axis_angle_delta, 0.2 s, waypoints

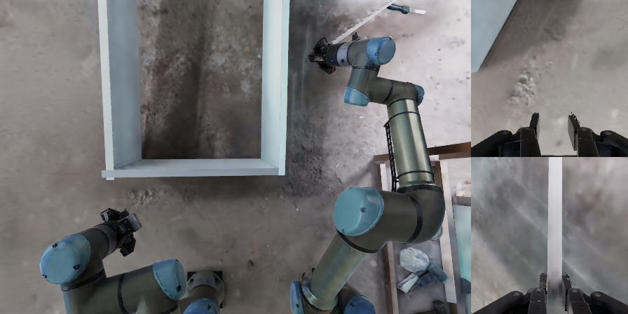R 908 -180 91, 38 28 -88, -73 -50 -47, 20. L 291 470 220, -1 0 -100, -86 -50 0, 37. Camera 444 188 993, 8 -6 -100, 0 -100 6

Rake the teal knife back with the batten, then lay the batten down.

right position: 7.2 -1.2 -0.6; rotation: 0.66 -0.73 -0.18 2.4; gripper: 0.0
left position: 0.0 0.0 0.0; gripper: 3.6
